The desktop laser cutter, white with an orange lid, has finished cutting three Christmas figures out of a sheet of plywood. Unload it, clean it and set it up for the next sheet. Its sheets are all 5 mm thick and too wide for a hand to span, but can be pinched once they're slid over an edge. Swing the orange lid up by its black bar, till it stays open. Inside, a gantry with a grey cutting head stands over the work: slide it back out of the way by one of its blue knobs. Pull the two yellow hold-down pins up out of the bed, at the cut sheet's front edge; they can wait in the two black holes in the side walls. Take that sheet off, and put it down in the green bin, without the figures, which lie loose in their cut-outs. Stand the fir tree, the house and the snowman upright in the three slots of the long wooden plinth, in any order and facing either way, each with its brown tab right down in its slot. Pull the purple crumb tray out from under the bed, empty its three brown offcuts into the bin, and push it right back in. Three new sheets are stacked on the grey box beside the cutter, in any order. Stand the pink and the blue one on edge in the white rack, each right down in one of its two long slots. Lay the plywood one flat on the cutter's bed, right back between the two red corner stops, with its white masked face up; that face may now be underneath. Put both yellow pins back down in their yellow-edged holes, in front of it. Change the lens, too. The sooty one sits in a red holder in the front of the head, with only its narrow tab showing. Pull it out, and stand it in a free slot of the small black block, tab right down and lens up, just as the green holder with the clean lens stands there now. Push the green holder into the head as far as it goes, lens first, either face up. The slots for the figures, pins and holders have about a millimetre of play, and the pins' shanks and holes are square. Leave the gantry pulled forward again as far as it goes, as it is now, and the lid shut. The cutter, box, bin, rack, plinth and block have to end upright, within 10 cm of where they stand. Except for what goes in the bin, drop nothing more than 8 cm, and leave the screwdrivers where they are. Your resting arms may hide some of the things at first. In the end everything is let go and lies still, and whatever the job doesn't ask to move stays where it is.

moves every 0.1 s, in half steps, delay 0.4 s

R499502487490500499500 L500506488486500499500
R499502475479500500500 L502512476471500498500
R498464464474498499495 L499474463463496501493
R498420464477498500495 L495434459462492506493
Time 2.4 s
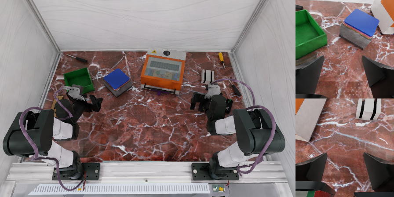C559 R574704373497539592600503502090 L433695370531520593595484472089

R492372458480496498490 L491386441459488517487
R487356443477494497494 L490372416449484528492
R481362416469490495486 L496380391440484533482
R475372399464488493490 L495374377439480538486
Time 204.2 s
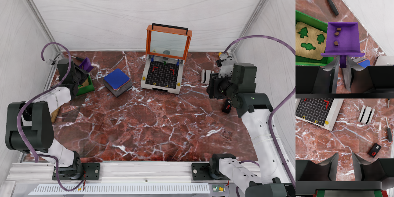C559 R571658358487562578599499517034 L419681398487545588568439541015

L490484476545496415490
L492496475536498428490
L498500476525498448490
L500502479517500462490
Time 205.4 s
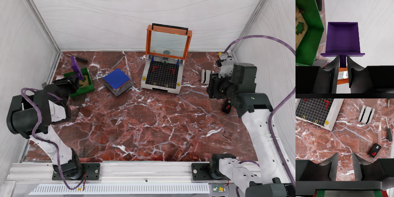C559 R571658358487562578599499517034 L410680394497511599487401510015

L502496496
L502494499
L500494500
L500496500
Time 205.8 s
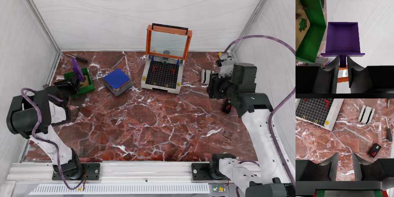C559 R571658358487562578599499517034 L411682393499512599485402512015

L500496500
L500496500
hold
hold
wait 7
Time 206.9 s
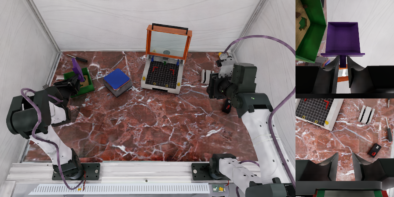C559 R571658358487562578599499517034 L411682392499512599485402512015

L504522500485500518490
L508542498472502535490
L515546498458506562490
L518550499446508582490
L525538504442514599490
L523528507441516609490
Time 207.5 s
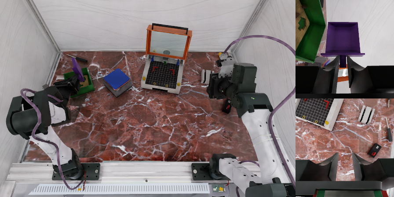C559 R571658358487562578599499517034 L411681392499512599485402511015

L520526502441518609490
L520528495439518610490
L529504486449520595490
L537472480460522582490
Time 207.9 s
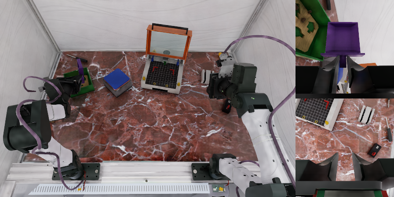C559 R571658358487562578599499517034 L416681392497528596522406527015

L565452464476522565490
L590444452488520555490
L622464435493520548490
L639482428494520545490
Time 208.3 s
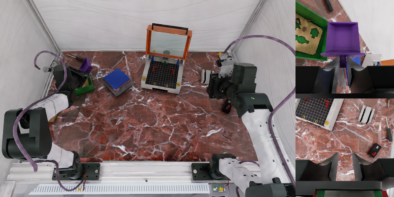C559 R571658358487562578599499517034 L422679395492541591560429537015

L642500426493516543490
L641512424493514543490
L639516425495512542490
L640512430501512541490
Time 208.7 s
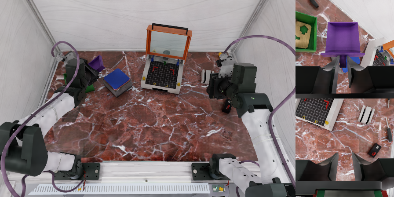C559 R571658358487562578599499517034 L442668388497541591582450526015

L645516438505512541490
L648524441507514540490
L649544445511516538490
L649556450514518536490
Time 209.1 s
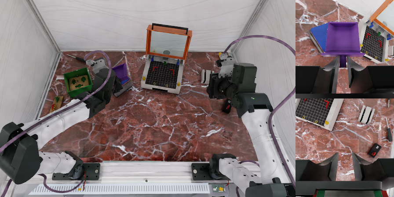C559 R571658358487562578599499517034 L470668374507541591592463510015

L621586466518516531490
L597606480520516526490
L559618493519512524490
L532628495516510523490
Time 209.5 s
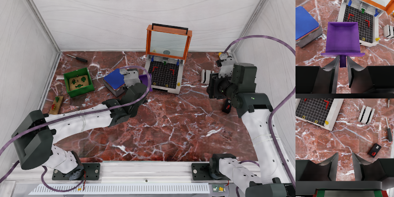C559 R571658358487562578599499517034 L498673363516541590597476494015

L511614507511506523490
L504592519509504523490
L501550534507500517490
L500526544507496512490
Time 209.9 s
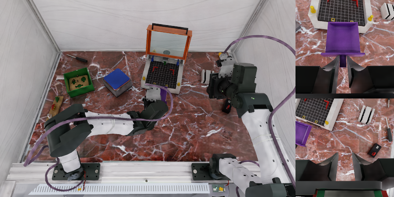C559 R571658358487562578599499517034 L513688358522539589597486482015

L498514536503496510490
L503506528504496507490
L506506515501498506490
L507508508501500506490
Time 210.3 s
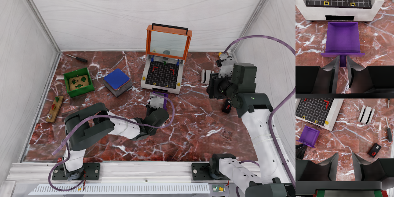C559 R571658358487562578599499517034 L515704359523539589597496477015

L507510508500500507490
L506512506501500509490
L503512505500500507490
L497512502500498507490
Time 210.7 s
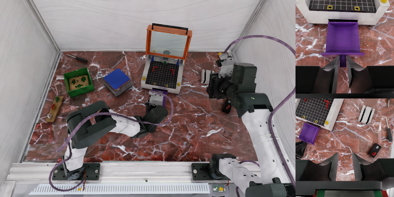C559 R571658358487562578599499517034 L514704362521537590598497478015

L493508500
L496504500
L496502500
L496502500
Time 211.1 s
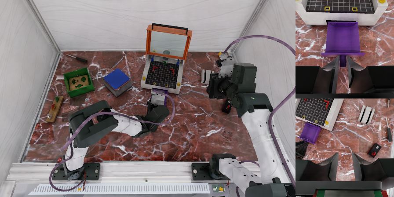C559 R571658358487562578599499517034 L515704363521537590597497478015

L493502500
L493502500
L496500500
hold
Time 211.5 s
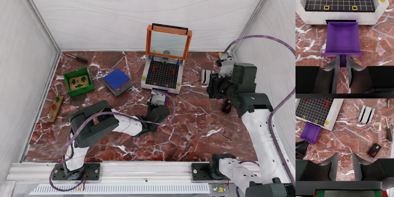C559 R571658358487562578599499517034 L516705363521538590597499478015

hold
hold
hold
hold
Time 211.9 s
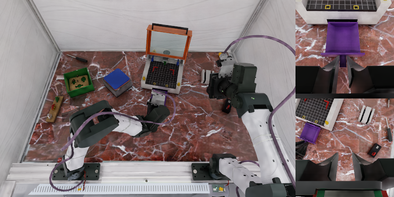C559 R571658358487562578599499517034 L515705363520538590598500479015

L501500502
L502500503
L502500508
L503500510
L503500512
L502498515
L503498517
L505496516
L504498511
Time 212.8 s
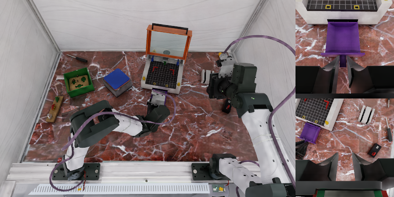C559 R571658358487562578599499517034 L515705363519538590598500479015

L504500507
L503500505
L503500505
L503500505
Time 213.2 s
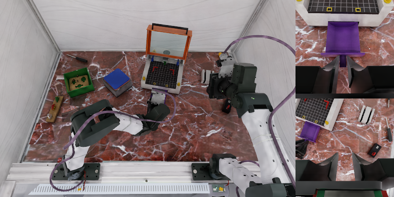C559 R571658358487562578599499517034 L515705365518538591598500480015

L503500505
L504500502
L504500502
hold
hold
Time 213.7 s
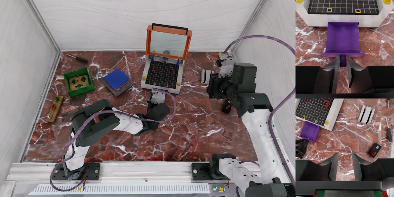C559 R571658358487562578599499517034 L515705365519538591598500480015

hold
hold
L506500510500502500490
L509502523498504501490
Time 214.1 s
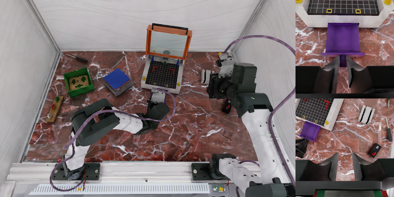C559 R571658358487562578599499517034 L515705366519538591598500479015

L511502538
L510502545
L510502545
L511502542
L511504542
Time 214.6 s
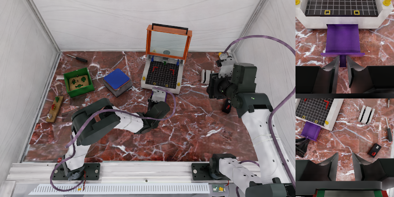C559 R571658358487562578599499517034 L516705368520538590598500478015

L509504543
L509504543495502503490
L509504543
L510502541
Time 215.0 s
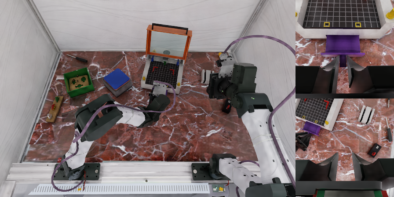C559 R571658358487562578599499517034 L517705376520538590598499479015

L507502535498500501490
L505502520
L502502508
hold
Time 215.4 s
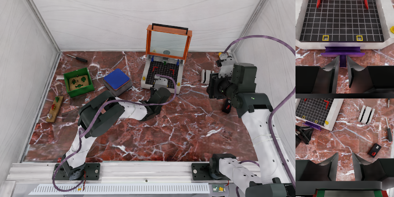C559 R571658358487562578599499517034 L519705384520539590598499479015

hold
L501502502500502500524
L503502501500502500524
L501502502500500500522
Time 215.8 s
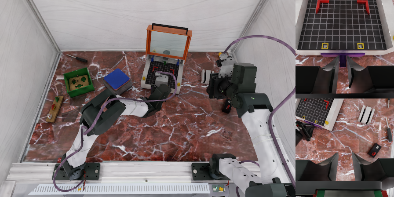C559 R571658358487562578599499517034 L520705387519539590598499479015

hold
L496496481
L492486463
L486476436496502505500
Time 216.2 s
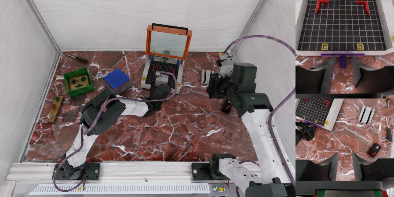C559 R571658358487562578599499517034 L520705387520539590598499479037

L474464416493502509500
L469432423489510513494
L463410441484516516494
L446400476482524520488
L438408493476534523492
